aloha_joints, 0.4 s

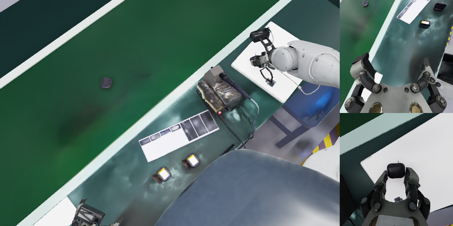R joints -34 -7 2 -69 14 4 19, 373 -654 25, 47 -18 -87, -37 -93 0, 47. L joints 30 -16 10 -112 50 -7 6, 336 168 105, 41 -71 -57, -91 -40 -15, 121. Camera 189 18 1017, 25 -23 -94, -68 -73 0
[0.517, -0.279, 0.170, -1.955, 0.865, -0.129, 0.107, 1.00, -0.600, -0.123, 0.038, -1.205, 0.245, 0.069, 0.332, 0.39]

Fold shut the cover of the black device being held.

[0.510, -0.314, 0.169, -1.931, 0.874, -0.152, 0.103, 1.00, -0.567, -0.057, 0.063, -1.295, 0.220, 0.100, 0.391, 0.53]
